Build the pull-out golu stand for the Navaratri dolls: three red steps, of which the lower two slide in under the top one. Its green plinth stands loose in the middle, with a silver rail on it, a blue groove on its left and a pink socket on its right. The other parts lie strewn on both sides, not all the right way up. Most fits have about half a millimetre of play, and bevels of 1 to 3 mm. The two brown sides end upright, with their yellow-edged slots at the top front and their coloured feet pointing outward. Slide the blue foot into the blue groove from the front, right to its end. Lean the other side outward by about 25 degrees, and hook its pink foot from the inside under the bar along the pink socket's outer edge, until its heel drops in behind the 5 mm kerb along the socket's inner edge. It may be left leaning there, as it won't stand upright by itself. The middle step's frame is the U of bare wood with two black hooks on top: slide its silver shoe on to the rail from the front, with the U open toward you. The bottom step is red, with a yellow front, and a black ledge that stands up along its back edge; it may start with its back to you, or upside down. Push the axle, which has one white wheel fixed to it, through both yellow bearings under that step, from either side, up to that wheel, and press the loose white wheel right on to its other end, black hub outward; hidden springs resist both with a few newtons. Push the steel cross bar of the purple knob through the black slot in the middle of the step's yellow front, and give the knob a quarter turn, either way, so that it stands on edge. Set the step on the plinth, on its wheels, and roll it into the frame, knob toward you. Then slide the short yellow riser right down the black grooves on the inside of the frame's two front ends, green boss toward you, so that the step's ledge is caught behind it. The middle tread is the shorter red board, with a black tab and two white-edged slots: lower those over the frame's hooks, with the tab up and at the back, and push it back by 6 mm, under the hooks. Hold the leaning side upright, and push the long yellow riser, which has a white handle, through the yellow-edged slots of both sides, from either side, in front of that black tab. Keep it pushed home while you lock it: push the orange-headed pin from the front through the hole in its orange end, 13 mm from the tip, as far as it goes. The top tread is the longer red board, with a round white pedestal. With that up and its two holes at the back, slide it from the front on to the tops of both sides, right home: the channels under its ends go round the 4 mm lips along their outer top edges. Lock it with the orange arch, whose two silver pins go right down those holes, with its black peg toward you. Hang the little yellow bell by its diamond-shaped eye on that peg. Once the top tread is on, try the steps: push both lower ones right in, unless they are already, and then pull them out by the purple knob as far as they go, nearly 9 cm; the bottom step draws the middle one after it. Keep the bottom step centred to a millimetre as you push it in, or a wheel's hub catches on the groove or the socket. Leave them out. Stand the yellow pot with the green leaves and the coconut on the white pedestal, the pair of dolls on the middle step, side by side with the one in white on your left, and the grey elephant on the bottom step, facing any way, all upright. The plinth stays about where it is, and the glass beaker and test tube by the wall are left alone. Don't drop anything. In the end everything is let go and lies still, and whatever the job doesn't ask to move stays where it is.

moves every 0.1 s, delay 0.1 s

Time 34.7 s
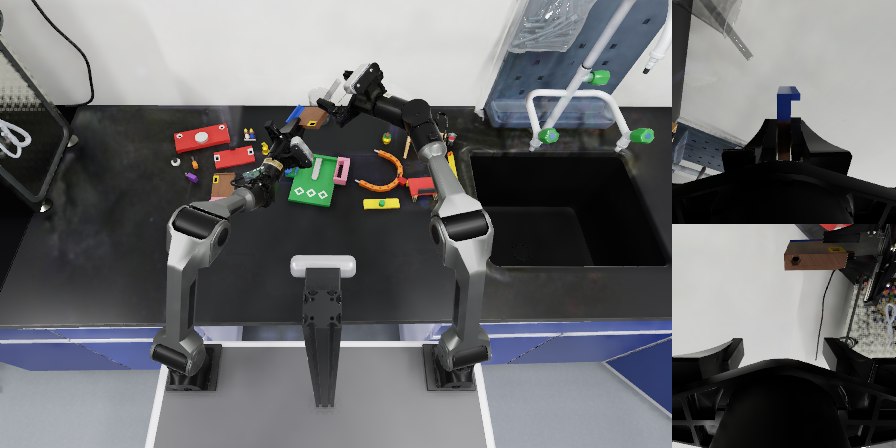C561 R504671433425521563439517422082 L483707438538494592445418517012

L502539483486500482490
L502539482486500482490
L500539480486499482490
L499540479486499482490
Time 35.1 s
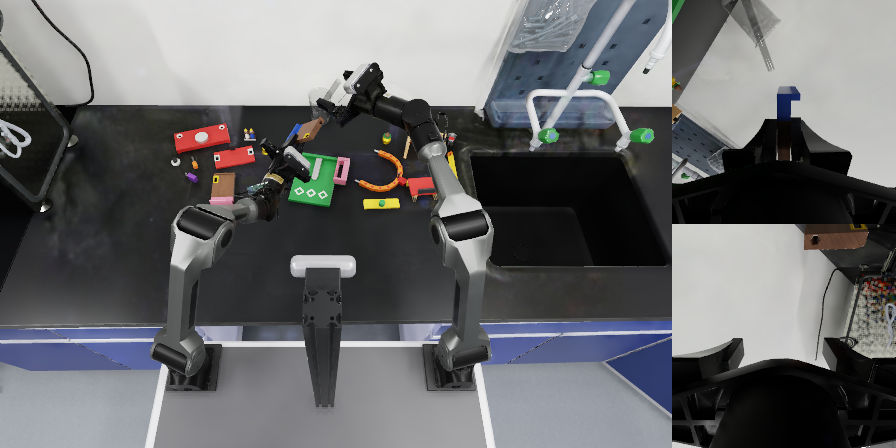C561 R504671433425521563439517422082 L482716434534500594430433525012

L498540478486498483490
L497540477486498483490
L496541476486497483490
L495541476486497483490
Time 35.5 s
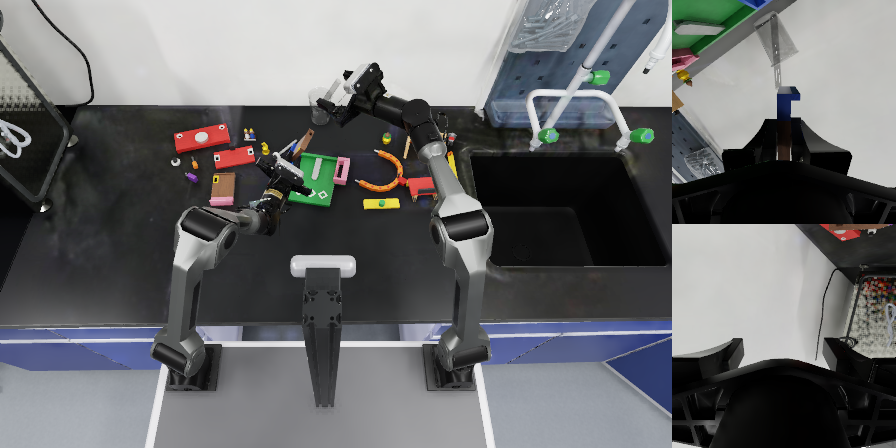C561 R504671433425521563439517422082 L478727427528508596415457529012

L494541475487496483490
L493539476488496485490
L497530481491498490490
L498527484492499491490
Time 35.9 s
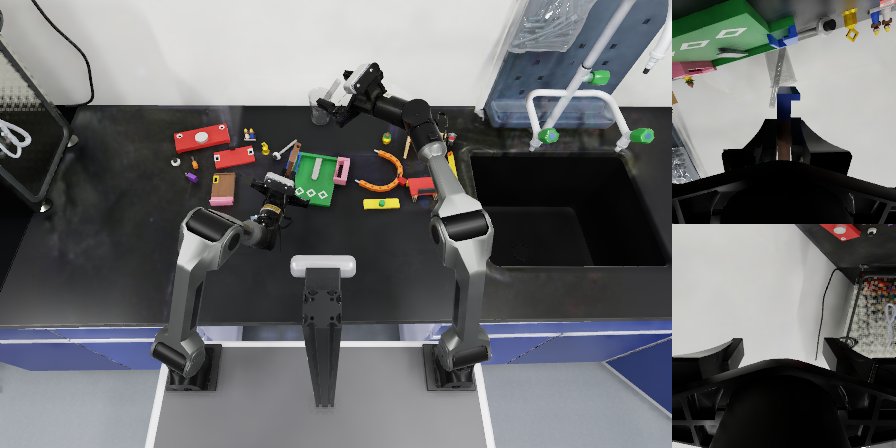C561 R504671433425521563439517422082 L474736420522515596406478525012

L499526486493499491490
L500525487494499492490
L501525490494499493490
L501523492495500495490
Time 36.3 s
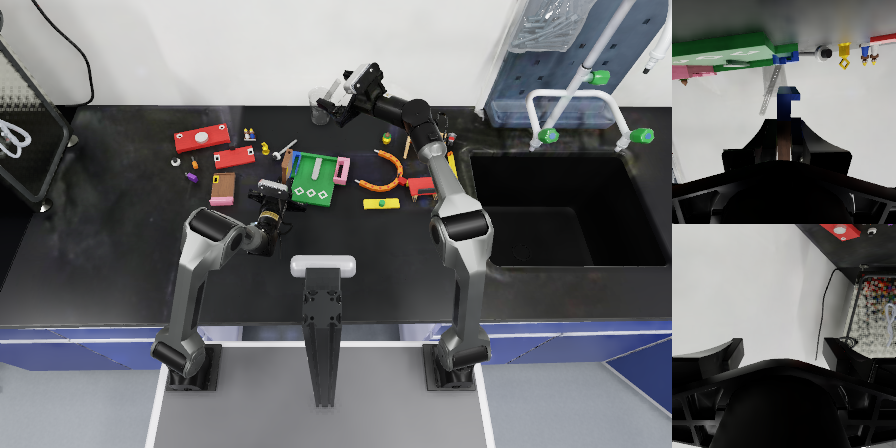C561 R504671433425521563439517422082 L472741418519518597403491521012

L502520493496500496490
L503517494498501498490
L503515496499501499490
L504512499500501499490
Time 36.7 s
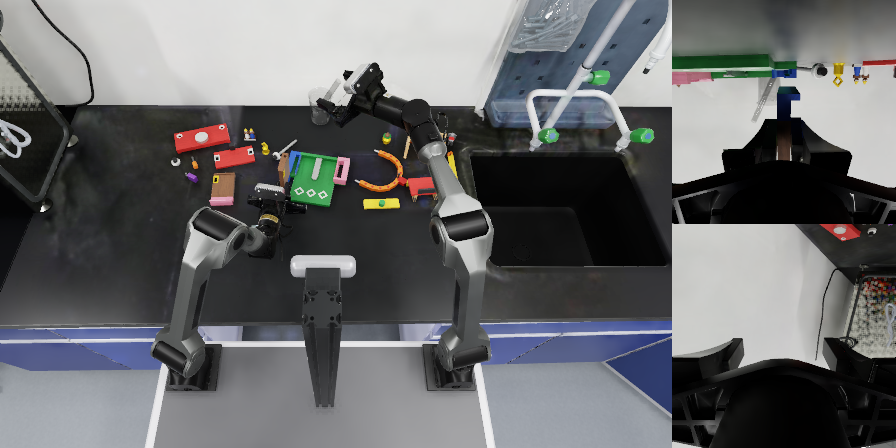C561 R504671433425521563439517422082 L470745418517521596402498518012

L504509502501501499490
L505506503
L505505501
L504504499
